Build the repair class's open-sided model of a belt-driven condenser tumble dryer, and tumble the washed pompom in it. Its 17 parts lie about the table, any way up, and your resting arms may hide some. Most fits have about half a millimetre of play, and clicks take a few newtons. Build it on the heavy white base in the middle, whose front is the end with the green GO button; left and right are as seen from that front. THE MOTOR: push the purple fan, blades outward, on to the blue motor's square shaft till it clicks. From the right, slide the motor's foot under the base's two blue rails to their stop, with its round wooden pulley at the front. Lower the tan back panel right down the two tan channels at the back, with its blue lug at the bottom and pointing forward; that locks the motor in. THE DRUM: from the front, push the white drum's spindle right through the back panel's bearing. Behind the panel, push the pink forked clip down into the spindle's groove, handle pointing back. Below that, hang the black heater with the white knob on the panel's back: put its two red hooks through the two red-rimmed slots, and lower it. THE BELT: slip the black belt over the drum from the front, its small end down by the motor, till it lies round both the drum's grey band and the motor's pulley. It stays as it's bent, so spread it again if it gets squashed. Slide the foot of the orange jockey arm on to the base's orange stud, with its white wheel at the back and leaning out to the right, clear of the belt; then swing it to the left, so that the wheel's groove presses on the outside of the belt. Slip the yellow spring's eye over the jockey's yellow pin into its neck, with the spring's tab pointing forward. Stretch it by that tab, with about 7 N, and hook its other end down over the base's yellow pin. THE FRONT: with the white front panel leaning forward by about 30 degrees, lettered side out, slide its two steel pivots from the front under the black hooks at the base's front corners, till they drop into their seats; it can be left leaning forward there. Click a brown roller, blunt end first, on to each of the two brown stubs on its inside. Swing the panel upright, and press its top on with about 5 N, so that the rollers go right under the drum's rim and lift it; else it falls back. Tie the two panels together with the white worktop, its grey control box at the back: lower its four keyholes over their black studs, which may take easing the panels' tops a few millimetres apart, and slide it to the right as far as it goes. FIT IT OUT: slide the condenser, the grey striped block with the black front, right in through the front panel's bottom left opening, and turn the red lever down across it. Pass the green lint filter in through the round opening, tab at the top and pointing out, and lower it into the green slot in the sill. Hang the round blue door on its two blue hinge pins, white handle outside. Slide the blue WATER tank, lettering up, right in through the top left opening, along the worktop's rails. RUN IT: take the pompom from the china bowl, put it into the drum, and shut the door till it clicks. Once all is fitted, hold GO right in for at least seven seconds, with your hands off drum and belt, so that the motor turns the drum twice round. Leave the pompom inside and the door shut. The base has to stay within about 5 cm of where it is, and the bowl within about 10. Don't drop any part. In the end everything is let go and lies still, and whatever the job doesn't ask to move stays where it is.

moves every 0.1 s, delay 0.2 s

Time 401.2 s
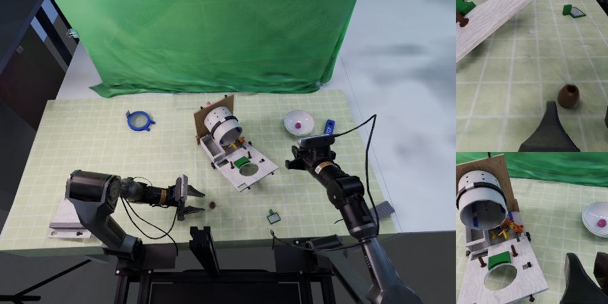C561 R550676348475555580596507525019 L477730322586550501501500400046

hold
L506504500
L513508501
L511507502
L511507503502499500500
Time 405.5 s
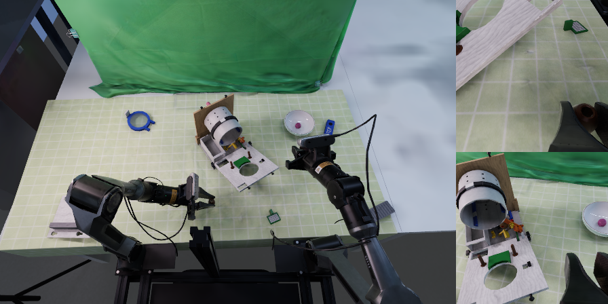C561 R551676348475555580597506525019 L486724320586551500500499400023

L512478496481493501490
L515480515482487498490
L517480528484484497490
L513485526489487498490
L511488530491487498490
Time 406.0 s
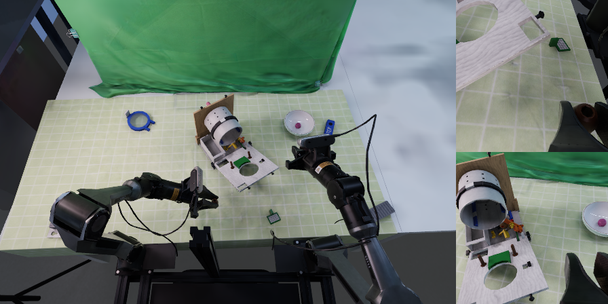C561 R551676348475555580597506525019 L490715321586551495508477403023

L511490534492487498490
L512489539492485497490
L510489543493484497490
L509490545493484497490
L508491546494485497490
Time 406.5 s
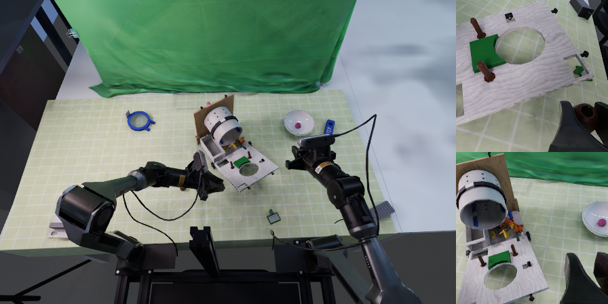C561 R551676348475555580597506525019 L495711334587549505524467409023

L505493532495489498490
L504495533495489497490
L504495536495488497490
L504495540496487496490
L503495532497489497490
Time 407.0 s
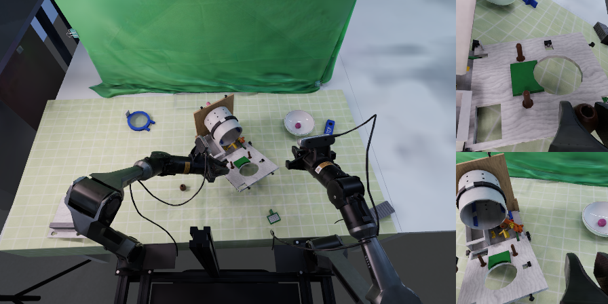C561 R551676348475555580597506525019 L498709348587547515536460416023

L503500526497490497490
L504503522497492497490
L504505520497492498490
L503503516498494498490
L503503510500496499490
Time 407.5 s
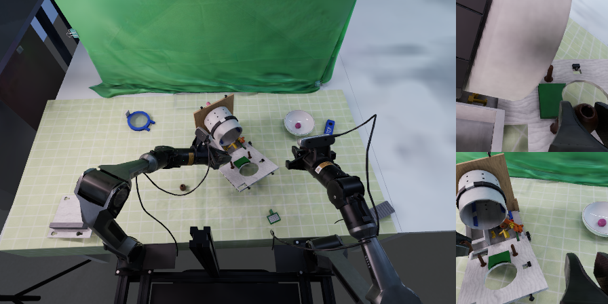C561 R551676348475555580597506525019 L499710359586545524545455423023

L503504504
L503506500
L504507497
L504509495
L503509495
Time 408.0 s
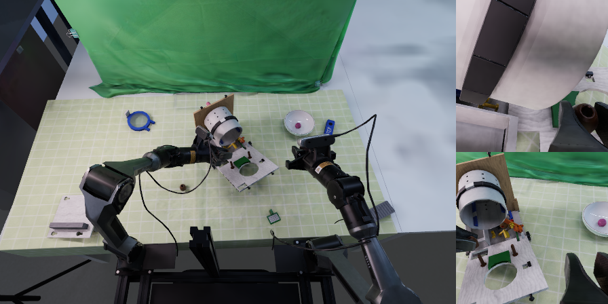C561 R551676348475555580597506525019 L500711361586544528547455425023

L502506496
L502503497
L502502497
L501502497
L501502497
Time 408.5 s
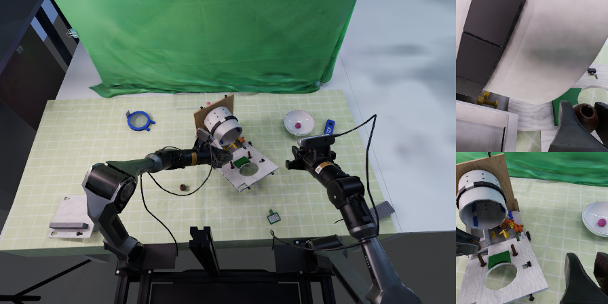C561 R551676348475555580597506525019 L501713361586544528548455425023

L501502498
hold
hold
hold
hold
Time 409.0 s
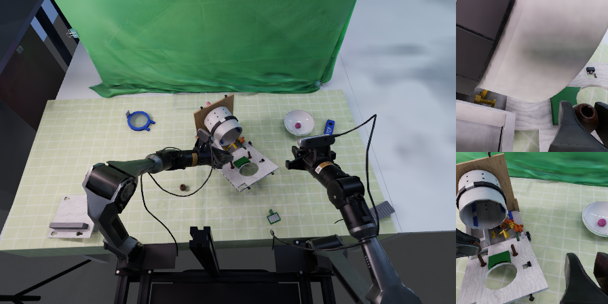C561 R551676348475555580597506525019 L501714360586544528548454425023

L500501498500500501490
L500502496501500503490
L501503496
L501502497
L502500499
L502500499
hold
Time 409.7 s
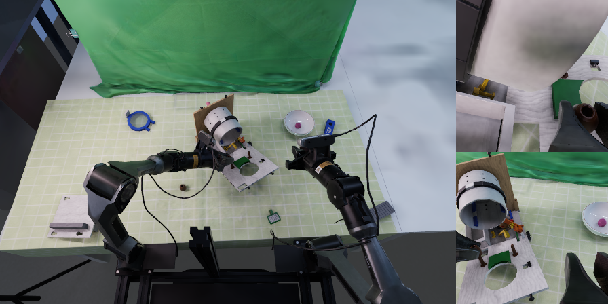C561 R551676348475555580597506525019 L501716359584546527549456425023

hold
hold
hold
hold
L500499500
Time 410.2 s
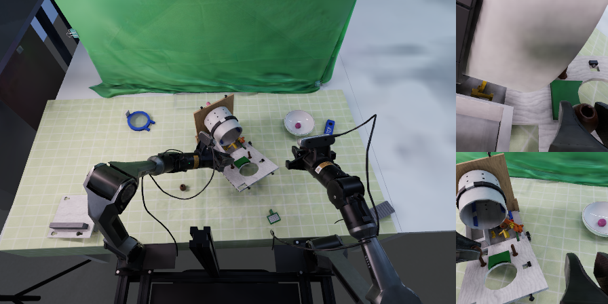C561 R551676348475555580597507525019 L502716359584546528549456424023

L500501499
L501502499
L501503498
L502505498
L501506497
L501507497
L501505497
L500505497
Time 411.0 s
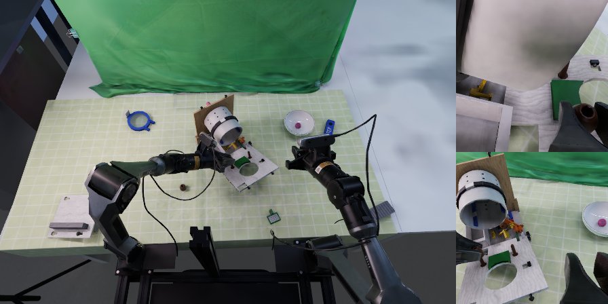C561 R551676348475555580597507525019 L502716359584545529549457424023

L500505497
L500505497
L500505497
L500505497
L500504497
L500502498
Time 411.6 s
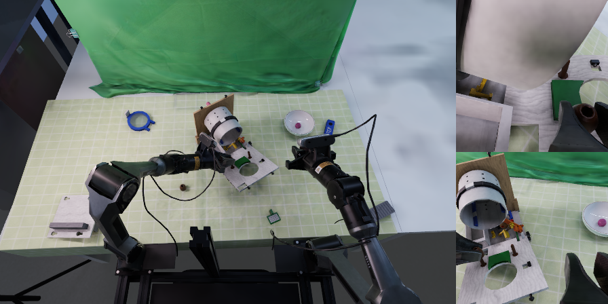C561 R551676348475555580597507525019 L502717358584545529549457424023

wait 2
L500503498
L500505497
L501508495
L502511494
L502510495
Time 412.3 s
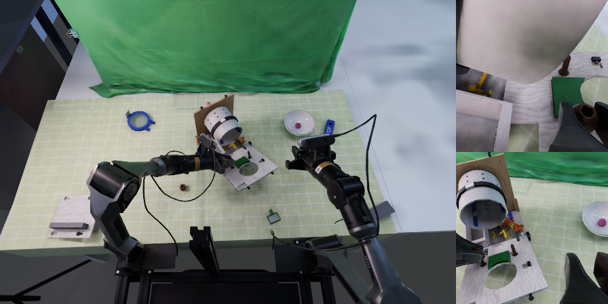C561 R551676348475555580597507525019 L503718358585545529549456424023

L502509495499500500490
L501509495
L501509495
L502509495
L502510495
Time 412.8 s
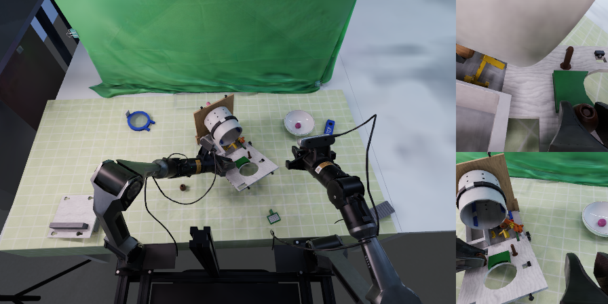C561 R551676348475555580597507525019 L503721357585545529549455425023

L502509495
L501507496
L501507496
L501507496
L501507496
